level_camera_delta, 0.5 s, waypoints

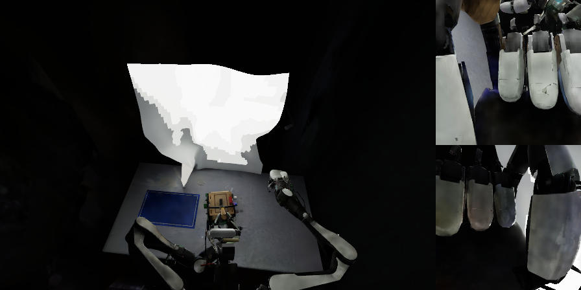R 303 1020 540, -60 77 21, -34 -1 -94, 0, tips 44 85 65, 46 59 70, 26 76 6, 41 75 -7, 54 72 -21. L 35 959 350, -10 46 88, 99 -6 14, 18, tips 44 -93 68, 44 -48 68, 25 -71 7, 30 -78 -18, 50 -69 -22. Camera 1209, 0 77 64, 100 -1 0

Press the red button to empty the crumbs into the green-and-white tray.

R502497502502500500500t500500500 L498499503499500500482t499500500r500500500l500500500
